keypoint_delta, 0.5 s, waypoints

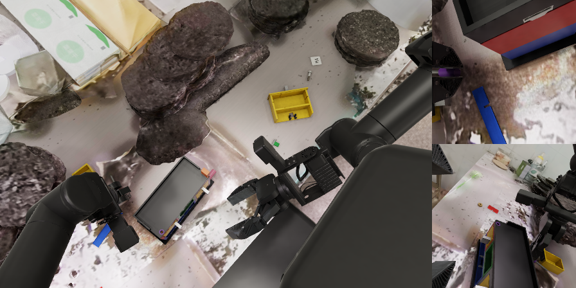R 17 763 69, -80 47 -39, 6 69 72, 108. L -267 905 137, -7 99 16, -85 2 -53, 14. Camera 946, 0 95 31, 100 0 0

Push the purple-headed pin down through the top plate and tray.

R500500500500497496500503503 L506316456564491554528477549
